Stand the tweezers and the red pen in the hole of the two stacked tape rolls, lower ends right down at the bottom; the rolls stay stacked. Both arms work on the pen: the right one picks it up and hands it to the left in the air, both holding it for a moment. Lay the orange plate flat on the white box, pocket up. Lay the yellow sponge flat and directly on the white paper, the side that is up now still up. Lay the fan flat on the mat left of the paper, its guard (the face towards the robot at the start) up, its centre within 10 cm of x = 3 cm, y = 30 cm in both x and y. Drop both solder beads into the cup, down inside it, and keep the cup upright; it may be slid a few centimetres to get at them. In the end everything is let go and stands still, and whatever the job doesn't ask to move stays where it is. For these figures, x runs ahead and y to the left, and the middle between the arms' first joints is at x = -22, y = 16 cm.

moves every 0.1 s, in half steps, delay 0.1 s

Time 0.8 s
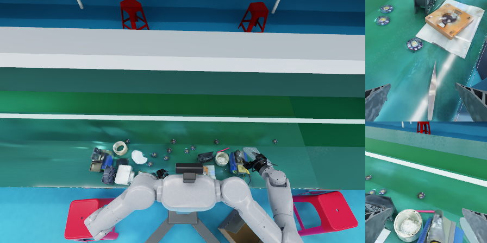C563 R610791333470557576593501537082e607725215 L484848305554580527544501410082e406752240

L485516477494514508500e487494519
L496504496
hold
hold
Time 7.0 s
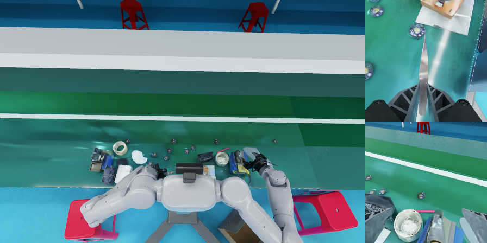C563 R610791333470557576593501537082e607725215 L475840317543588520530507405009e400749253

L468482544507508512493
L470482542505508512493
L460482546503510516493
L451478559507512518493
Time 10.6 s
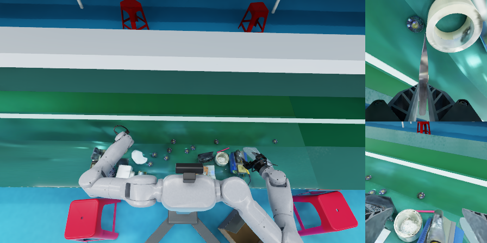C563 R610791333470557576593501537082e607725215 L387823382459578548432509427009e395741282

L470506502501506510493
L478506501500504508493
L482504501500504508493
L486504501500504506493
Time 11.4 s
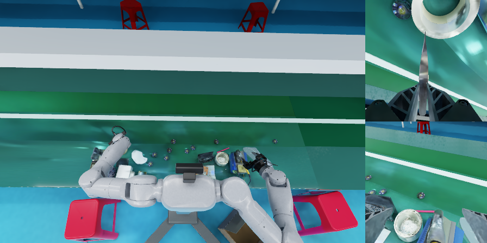C563 R610791333470557576593501537082e607725215 L380823383456573551427504432009e395741282

L492504498
L496502498
hold
hold
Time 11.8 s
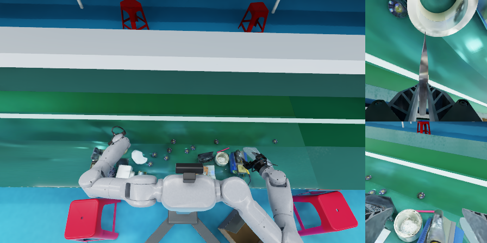C563 R610791333470557576593501537082e607725215 L380824383455573552426503432009e395741281

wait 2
L489510475
L481518451
L486542459
L495554482
L504552492
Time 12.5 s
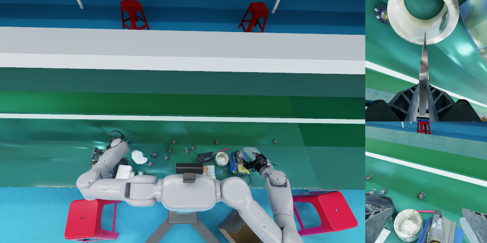C563 R610791333470557576593501537082e607725215 L376830377455572552426502433009e394740280

L504542496
L504534498
L504528500
L504522500
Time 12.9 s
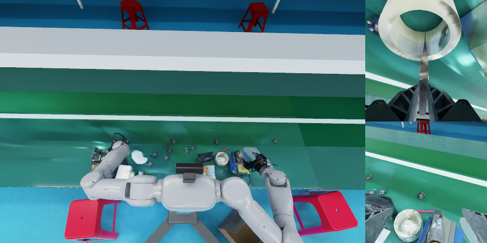C563 R610791333470557576593501537082e607725215 L376837376455573552426502432009e396745280

L504518502
L504514502
L504512502
L502512502
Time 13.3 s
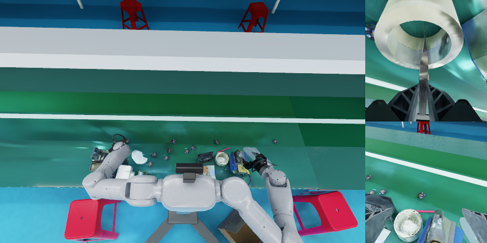C563 R610791333470557576593501537082e607725215 L376840376455573551426502432009e397747281

L504512502
L504510504
L504506504
L504502502
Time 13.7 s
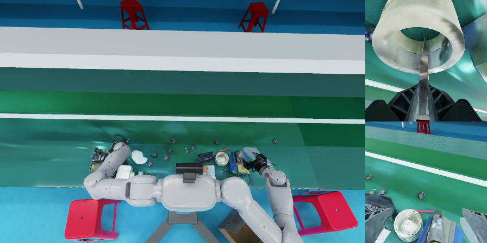C563 R610791333470557576593501537082e607725215 L376842376454573552426502432009e398748281

L504502502
L504502502
L504502502
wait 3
L502502500500500500540
L502502498500500500540
L498500500500500500540
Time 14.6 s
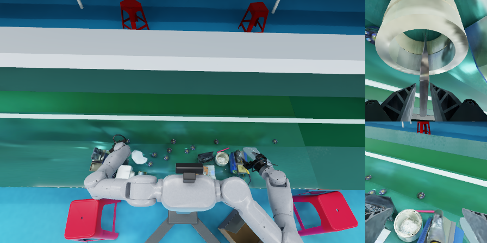C563 R610791333470557576593501537082e607725215 L377842377455573552426502432038e398749281

L496496500500500500538
L496498500500500500525
L498498500500500500511
hold
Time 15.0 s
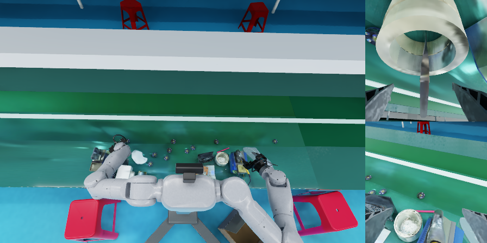C563 R610791333470557576593501537082e607725215 L377842377455573552426503433075e398748281

hold
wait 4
L511468485
L523436473
L527420473
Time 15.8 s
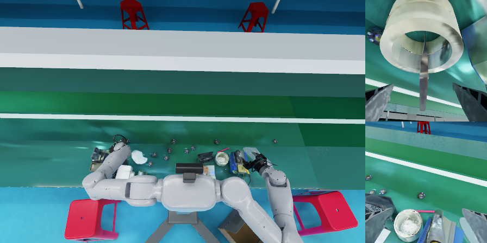C563 R610791333470557576593501537082e607725215 L379836374455573551427503432075e396743279

L527422471
L517418481
L508414492
L502408500
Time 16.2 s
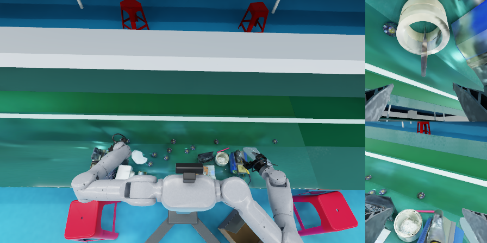C563 R610791333470557576593501537082e607725215 L383820369455573551426503432075e391729276

L498408502
L498444502
L498478504
hold
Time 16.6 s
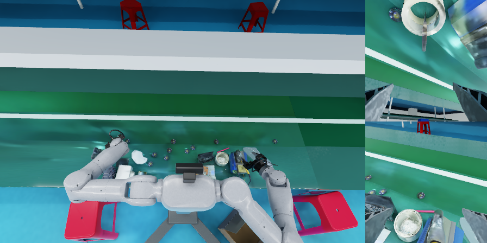C563 R610791333470557576593501537082e607725215 L383808369455573552426502433075e390720275

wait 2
L502502500e500504500
L512510499500498494500e500508502
L526522501501496486500e500514502
L542534500501494480500e502522504
L554544499501492474500e502528506
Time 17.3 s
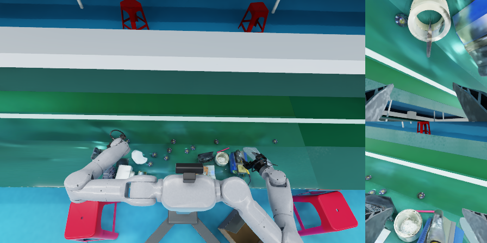C563 R610791333470557576593501537082e607725215 L388812369460576550429508431075e390722275

L572550502502492466500e504532508
L586552504502492462500e505536512
L600554505500490458500e507540516
L615552510500488456500e511544519
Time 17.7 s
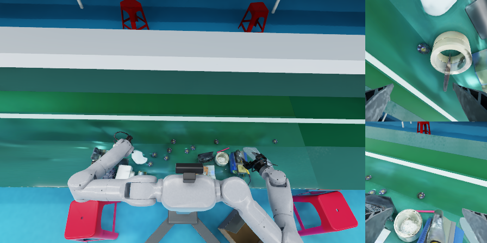C563 R610791333470557576593501537082e607725215 L405823369479585549439527426075e391729277

L629544515502488452500e513548523
L645538517501488448500e515548527
L653532516497488448500e520550533
L663522520495488448500e524550541
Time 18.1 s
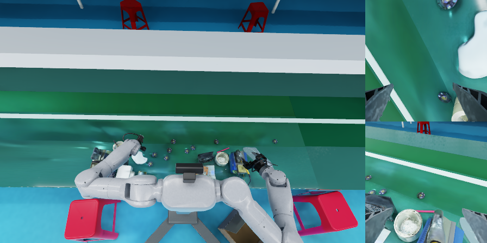C563 R610791333470557576593501537082e607725215 L434831371507588547460546420075e394738283

L669510521495486448500e528548545
L675500519495486448500e533544548
L677490515491488450500e537540554
L675482511488490453500e541536560
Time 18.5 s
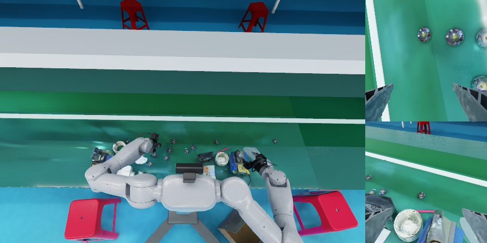C563 R610791333470557576593501537082e607725215 L469832375534583545489551415075e401747292

L673476509488490457500e545530562
L666472501486492463500e549524566
L662470492482494467500e554518567
L652468488480496471500e556510569
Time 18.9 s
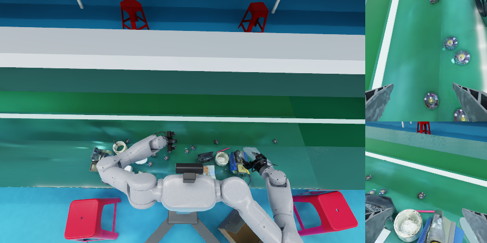C563 R610791333470557576593501537082e607725215 L503826374554574539510540409075e410752305

L643470481479496477500e560502569
L631472473479498483500e562496567
L622476466479500487500e563490565
L606482463480500493500e563484561
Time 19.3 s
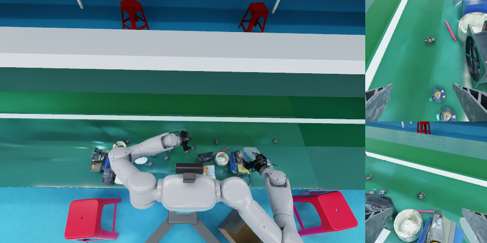C563 R610791333470557576593501537082e607725215 L530821369564571528518522404075e422751318

L594488457482502501500e565478559
L580494454482504505500e565472555
L568498452484504509500e565468549
L552504457487502513500e562466543
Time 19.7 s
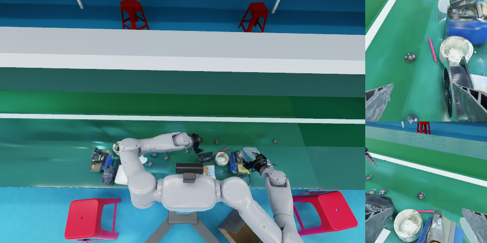C563 R610791333470557576593501537082e607725215 L547820359562576517518507402075e434747328

L542506458489504515500e560464537
L528510463491504516500e558464533
L518510465493504518500e553464527
L510512469495502520500e551464523
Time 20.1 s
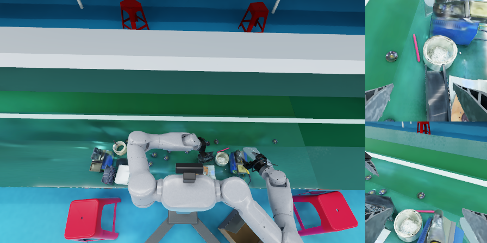C563 R610791333470557576593501537082e607725215 L553822350554584509516500401075e445740335

L505512476497502518500e547466520
L499512480499502516500e541468514
L493512486499502516500e535472510
L493510488499502514500e530478508
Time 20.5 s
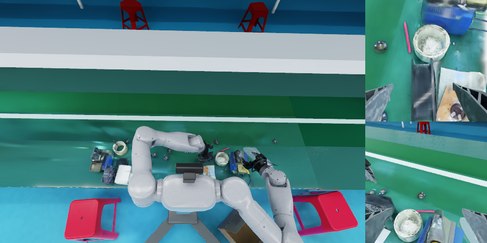C563 R610791333470557576593501537082e607725215 L553824345543590506516499401075e453734339

L494506494501500512500e524482507
L494504496501502510500e518486505
L498502498e512492501
Le504496502
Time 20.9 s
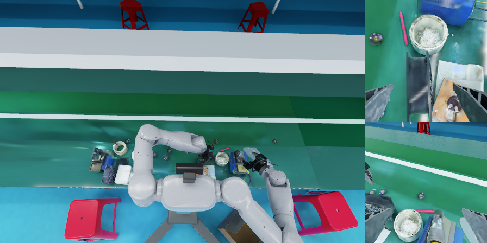C563 R610791333470557576593501537082e607725215 L552825344537593505515499401076e457731340

hold
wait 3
L500528508502496500500
L501550512502492500500
L500556506498492502500
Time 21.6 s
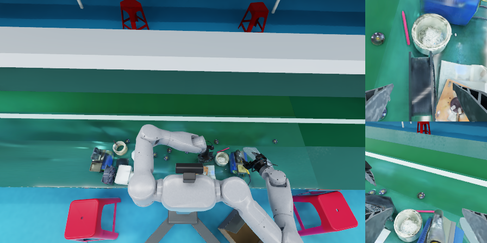C563 R610791333470557576593501537082e607725215 L552830346537593508518501402076e459733339

L502532502
L502526498
L502528498
L500530496
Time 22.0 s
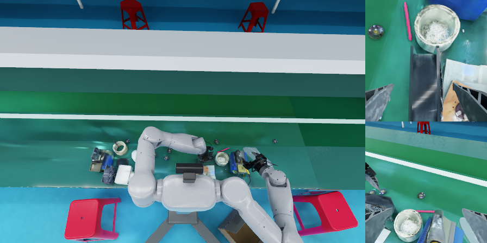C563 R610791333470557576593501537082e607725215 L552836347536593508520500402076e461737338

L502524498
L502520496
L502516496
L502514496
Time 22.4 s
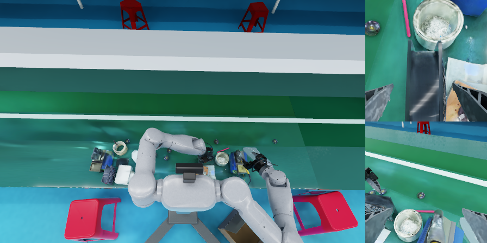C563 R610791333470557576593501537082e607725215 L552840347536593508520500402076e462739338

L502514498
L502514498
L502512496
L500508496
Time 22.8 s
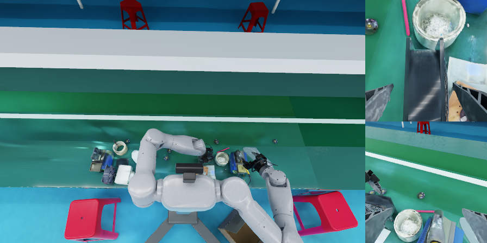C563 R610791333470557576593501537082e607725215 L552842347536593508520500402076e463740337

L500504496
hold
hold
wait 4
L500502500500500500460
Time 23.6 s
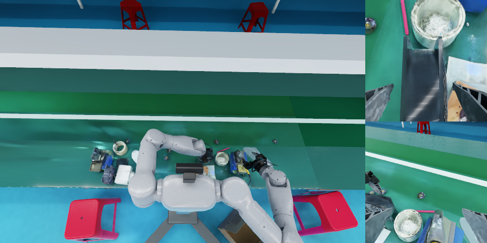C563 R610791333470557576593501537082e607725215 L552843346536593507520500402076e463740337

L500500500500500500460
L500500500500500500460
L500500500500500500460
L500500502500500500461
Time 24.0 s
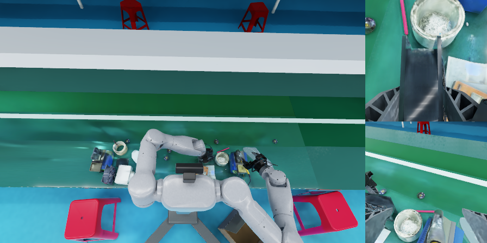C563 R610791333470557576593501537082e607725215 L552843346536593507520500402040e463740337

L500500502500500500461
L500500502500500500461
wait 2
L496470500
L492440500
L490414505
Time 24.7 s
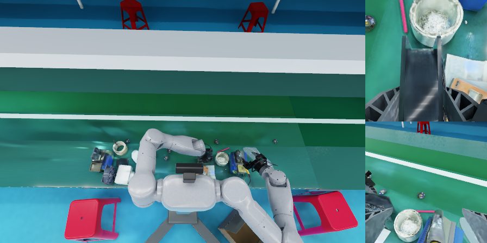C563 R610791333470557576593501537082e607725215 L551838345535593506520499402040e461738338

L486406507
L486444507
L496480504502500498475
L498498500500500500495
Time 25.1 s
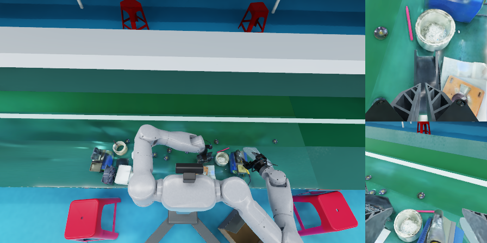C563 R610791333470557576593501537082e607725215 L549827346536593507520500402000e456732339

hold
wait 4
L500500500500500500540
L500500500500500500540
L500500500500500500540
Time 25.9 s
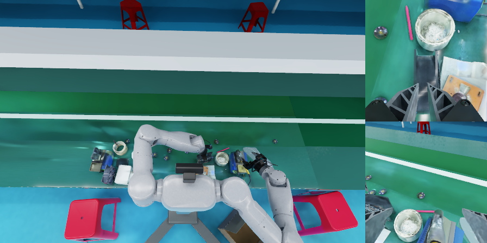C563 R610791333470557576593501537082e607725215 L549827346536593507520500402031e456732339

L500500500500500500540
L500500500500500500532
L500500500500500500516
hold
